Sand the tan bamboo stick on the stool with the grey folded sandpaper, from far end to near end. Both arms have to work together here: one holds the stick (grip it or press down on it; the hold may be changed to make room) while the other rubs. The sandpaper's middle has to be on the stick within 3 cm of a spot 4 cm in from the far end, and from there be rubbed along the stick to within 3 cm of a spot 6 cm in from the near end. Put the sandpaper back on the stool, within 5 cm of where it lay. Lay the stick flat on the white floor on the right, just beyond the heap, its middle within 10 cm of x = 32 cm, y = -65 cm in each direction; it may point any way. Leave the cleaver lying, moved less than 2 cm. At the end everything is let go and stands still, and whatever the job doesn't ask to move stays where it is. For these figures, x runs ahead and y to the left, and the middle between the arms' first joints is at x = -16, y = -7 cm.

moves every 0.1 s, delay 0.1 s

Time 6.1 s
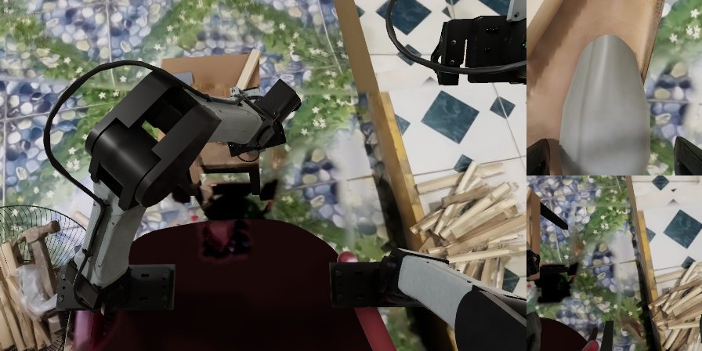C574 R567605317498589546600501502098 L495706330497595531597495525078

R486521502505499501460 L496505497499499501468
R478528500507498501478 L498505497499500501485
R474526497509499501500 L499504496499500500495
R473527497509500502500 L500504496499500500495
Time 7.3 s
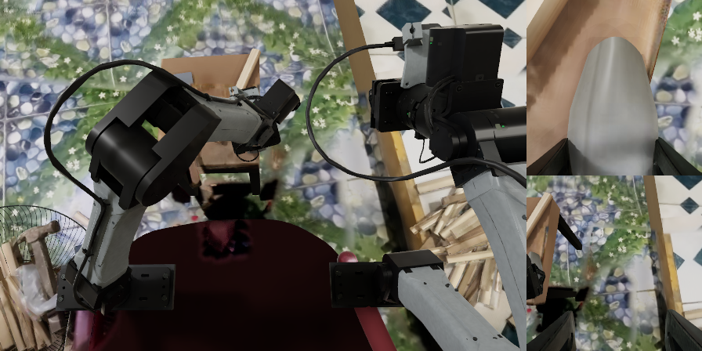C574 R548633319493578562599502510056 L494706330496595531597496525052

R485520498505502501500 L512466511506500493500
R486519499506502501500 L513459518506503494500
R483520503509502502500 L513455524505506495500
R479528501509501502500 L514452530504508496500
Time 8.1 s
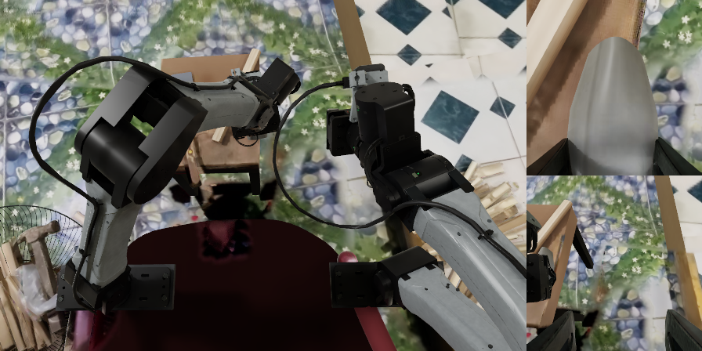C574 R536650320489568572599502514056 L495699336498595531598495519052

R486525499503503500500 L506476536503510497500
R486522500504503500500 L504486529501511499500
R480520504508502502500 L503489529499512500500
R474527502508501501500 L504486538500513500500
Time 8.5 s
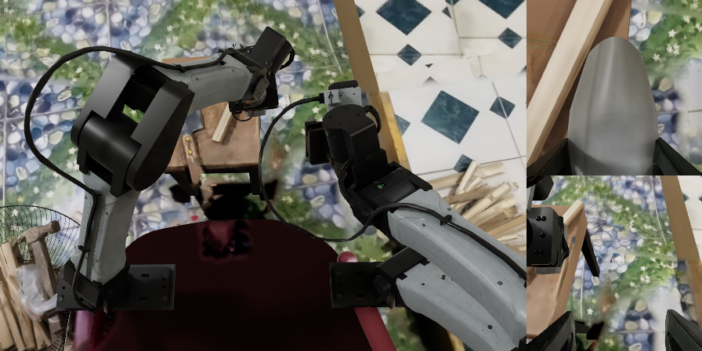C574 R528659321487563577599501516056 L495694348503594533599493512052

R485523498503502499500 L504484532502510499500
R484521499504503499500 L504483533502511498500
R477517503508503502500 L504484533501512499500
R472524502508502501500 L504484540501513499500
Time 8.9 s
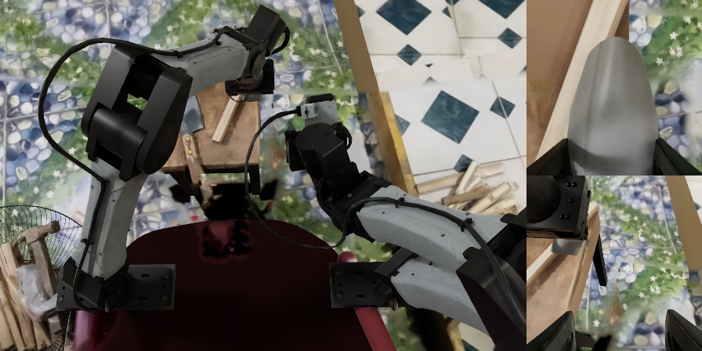C574 R518667322483555582598502519056 L493694358504595530600496502052

R485521499504503499500 L503484531502510499500
R483518500504503499500 L504484528502510498500
R475514504508502502500 L504483526501510498500
R466518505508501502500 L506483530502510498500
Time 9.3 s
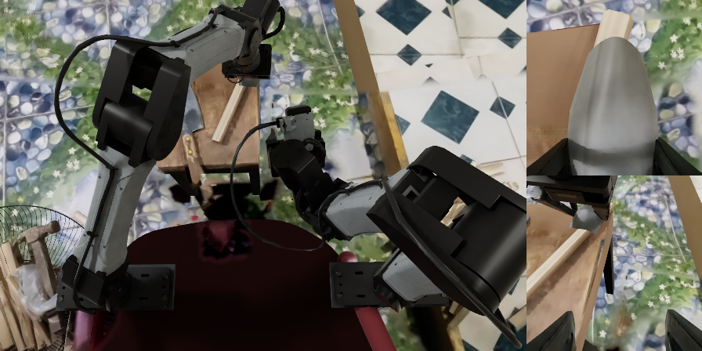C574 R510675322483550585598500520056 L492694367505596528600497493052

R474510506507502501500 L504484524502508498500
R471505508508502503500 L504485515503505498500
R465504509510502504500 L506485508503504497500
R458510509510501503500 L507484506502503497500
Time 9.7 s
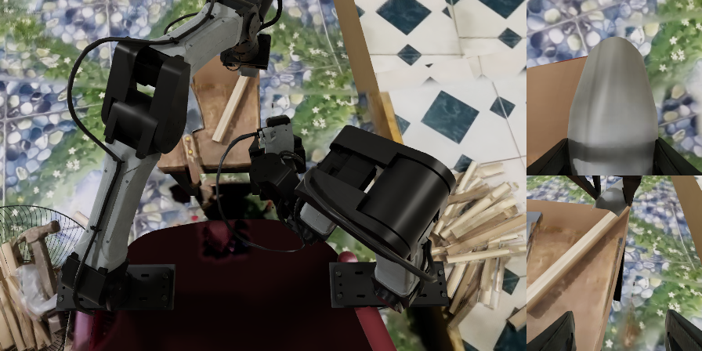C574 R503681322482546587598498522056 L491693372506596527599498488052

R469506506508501502500 L507485506502502497500
R470504506505502502500 L507484506503502497500
R467503507504502502500 L505487505502501498500
R462504507503502503500 L503489503
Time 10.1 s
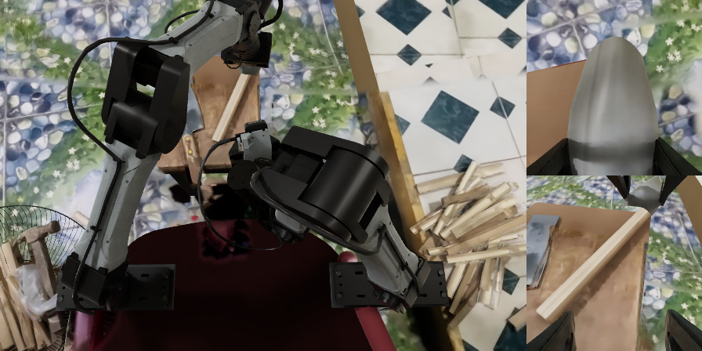C574 R491686324480540590597497523056 L492692373507596527599497486052

R467505504502502503500 L503490503
R479501503502503503500 L502493502
R482500503502503503500 L501494501
R482500503502502503500 L501495501
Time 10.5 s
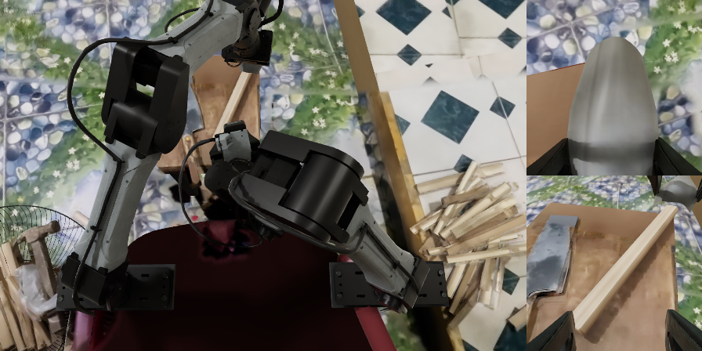C574 R483689325480539590597497523056 L493691373508596528599496485052

R480501503502502503500 L501495501
R482501502501501502500 L500496501
R484500502 L500496501
R485499502502502503500 L501496501
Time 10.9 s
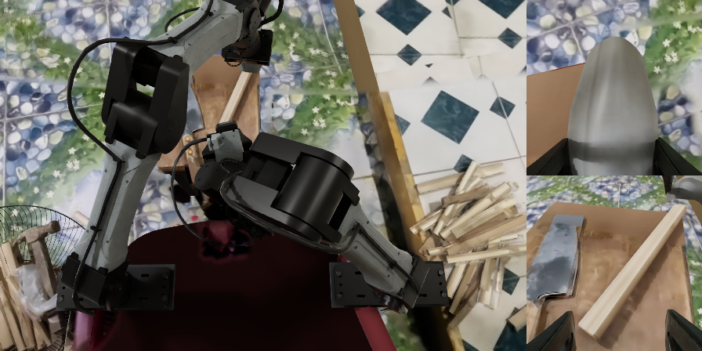C574 R479690326481539590597497522056 L493691373508596528599496485052

R484499502502502503500 L501496501
R485500501501501502500 L500496501
R487499501501501502500 L500496501
R489498501502501503500 L500496501
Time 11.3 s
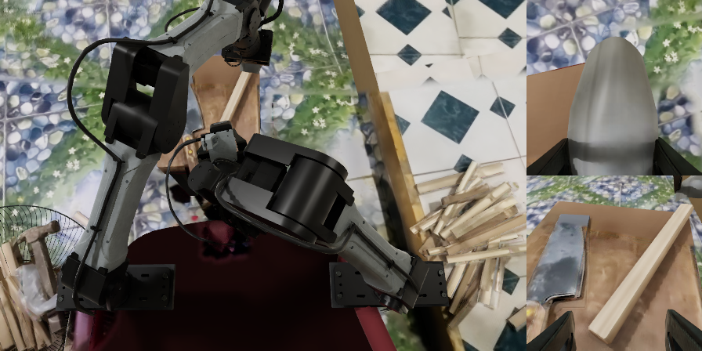C574 R476691326481539590597497522056 L493691373508596528599496485052

R491498501502501503500 L500496501
R492498501501501503500 L500496501
R492495501502501503500 L500496501
R491495501502501503500 L501496501
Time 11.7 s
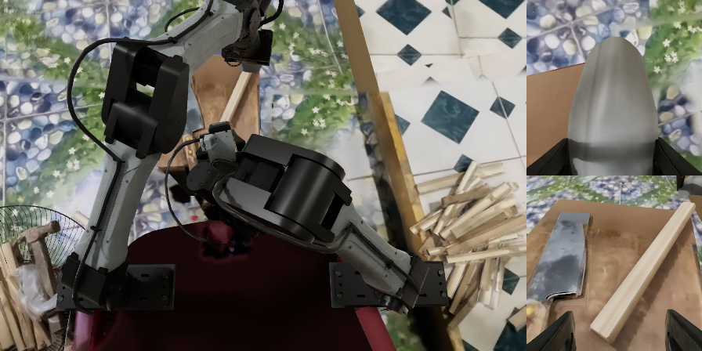C574 R476692326481539590597496522056 L493691373508596528599496485052

R491495501502501503500 L500497501
R493496501501501503500 L500498501
R497498500
R499500500
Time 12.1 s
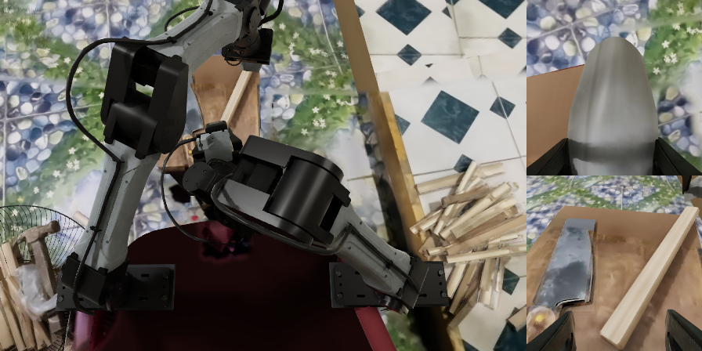C574 R474690326481537591598498522056 L493690374508596528599496485052

hold
hold
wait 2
R500508509
R500515518500501499500
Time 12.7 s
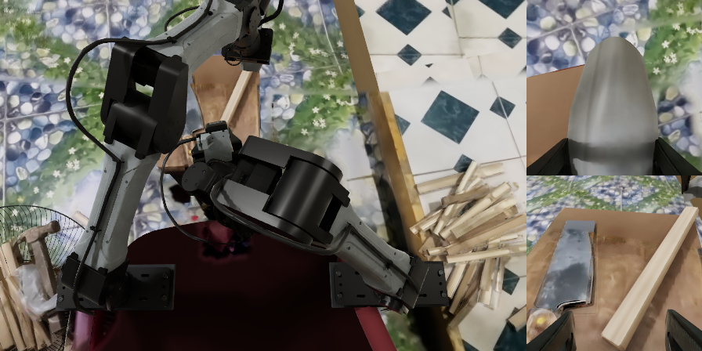C574 R474691326481537591598499521056 L493690374508596528599496485052

R501514517
R503515514
R502514512
R501517510
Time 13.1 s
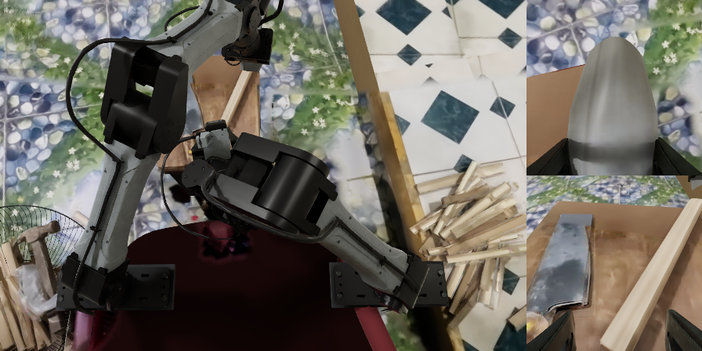C574 R473696329482537591598499520056 L493690374508596528599496485052

R503516509
R502510509
R502507508
R501506508
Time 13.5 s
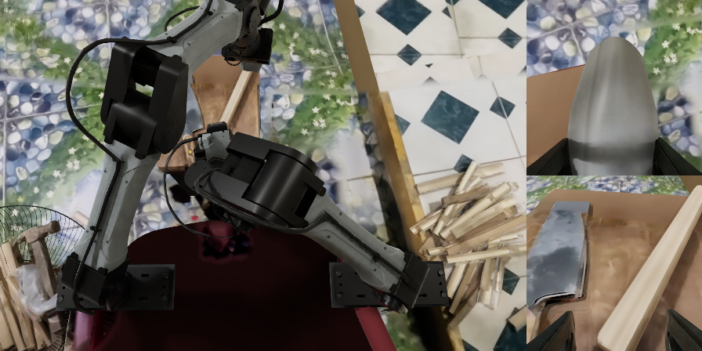C574 R473701330482537591598499520056 L493690374508596528599496485052

R502508507
R502509507
R503508507
R503506507
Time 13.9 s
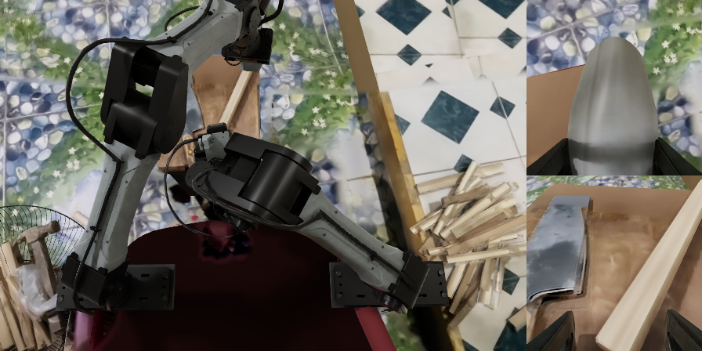C574 R472704331482537591598499520056 L493690374508596528599496485052

R503503506
R502500506
R502499506
R502499506
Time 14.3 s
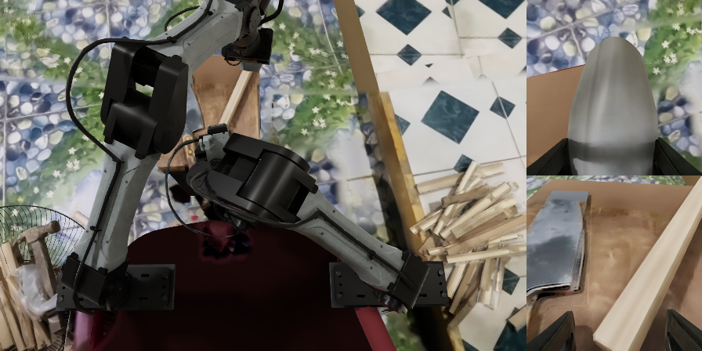C574 R473705331482537591598499520056 L493690374508596528599496485052

R503499506
R502500505
R501500502
hold
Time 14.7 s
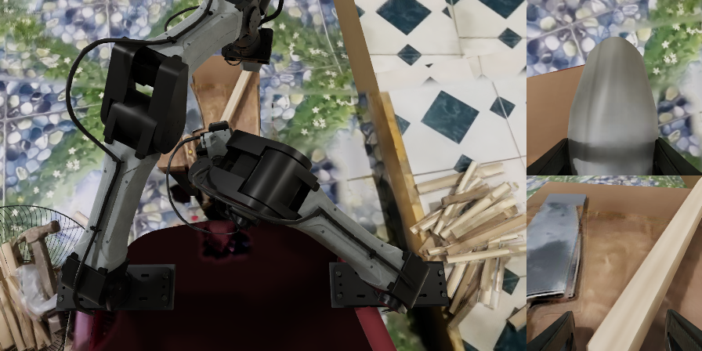C574 R473705333482537591598499520056 L493690374508596528599496485052

hold
hold
hold
hold
R502499501500501500488
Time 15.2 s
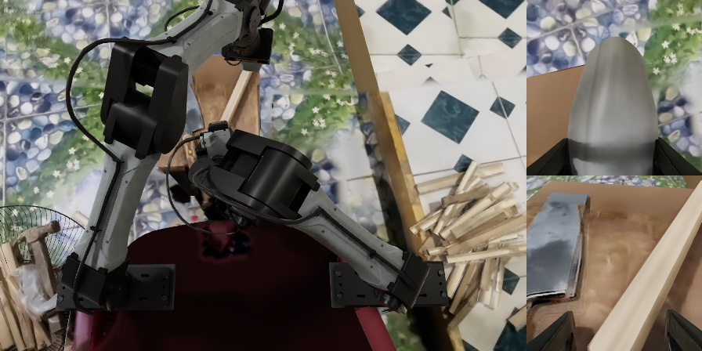C574 R473705333481537591598498521056 L493690374508596528599496485052

R503499501500501500488
R507499499500502500491
R512499497
R519499493500506500493
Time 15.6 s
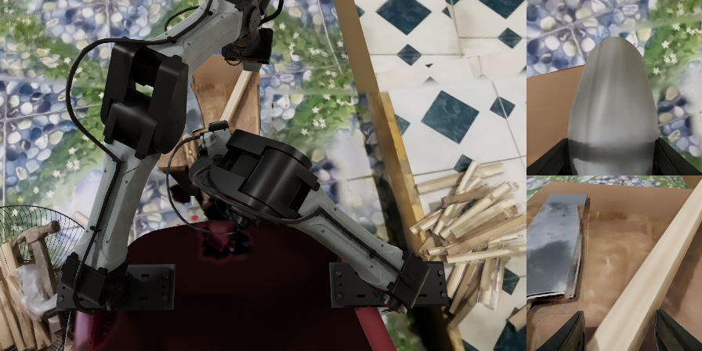C574 R473705333481537591598499521042 L493690374508596528599496485052

R524500490499510499495
R520498493500509500500
R521497493500512500495
R521497491500514499495
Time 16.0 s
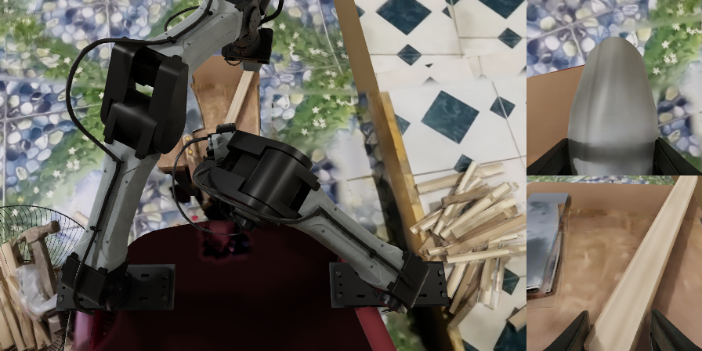C574 R478705332487537592599499514036 L493690374508596528599496485052

R520496490500515499500
R515495491501511500500
R513495493501510501495
R513496493500511500500
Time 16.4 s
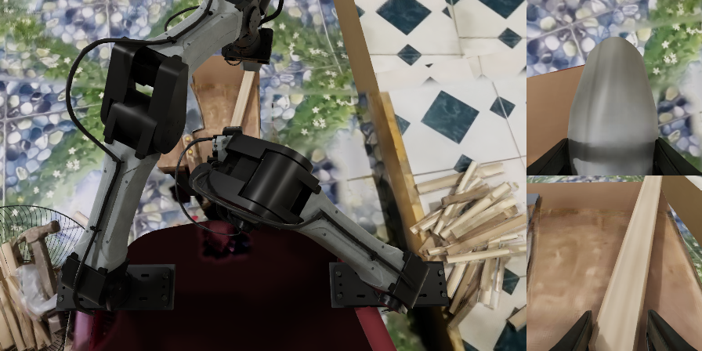C574 R482705331497537593600498503033 L493690374508596528599496485052

R512495493501512501500
R511495492501512502500
R509495493501509502500
R506495494501507502500
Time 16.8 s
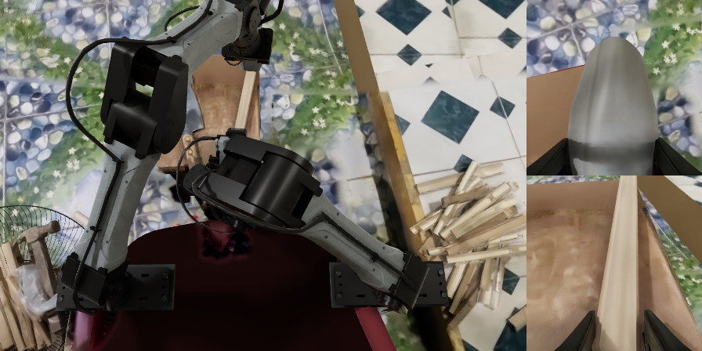C574 R486705330509537592600497491029 L493690374508596528599496485052

R503495495501505502500
R500495495501503501471
R500495495501501501471
R499495496500501501476
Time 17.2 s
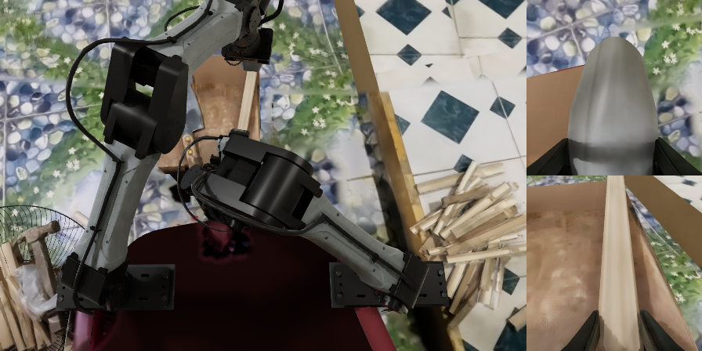C574 R487705329513536592599498486024 L493690374508596528599496485052

R500496496500500500476
R499496497501500501476
R499496498
R499495499
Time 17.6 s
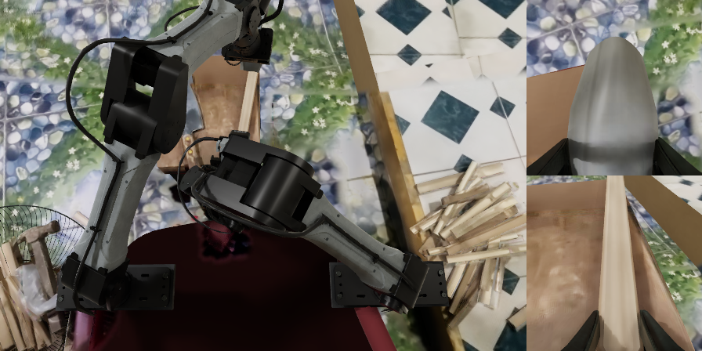C574 R487705328514537592599497486024 L493690374508596528599496485052

R499496499
R499496501
R498495501
R498495501
R498496502
R498496502
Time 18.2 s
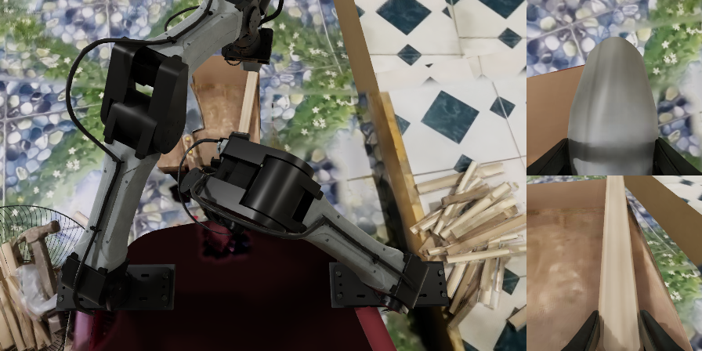C574 R487705328514537592599497486024 L493690374508596528599496485052

R499497502
R499497502
R499498501
hold
hold
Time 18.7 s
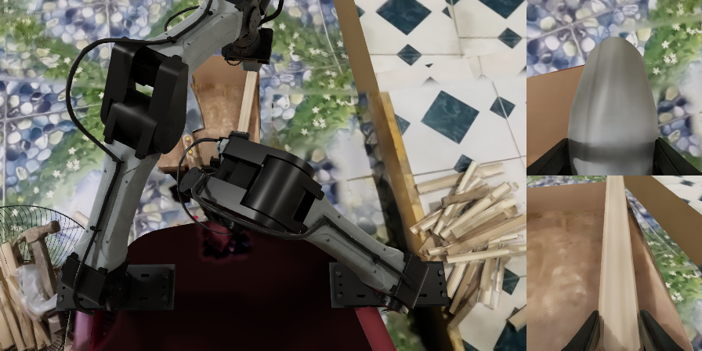C574 R487704328514537592599498486024 L493690374508596528599496485052

hold
L500503502500505500500
L500505504500510500500
L500508506500514500500
L498513506499517500500
L496524505498513501500
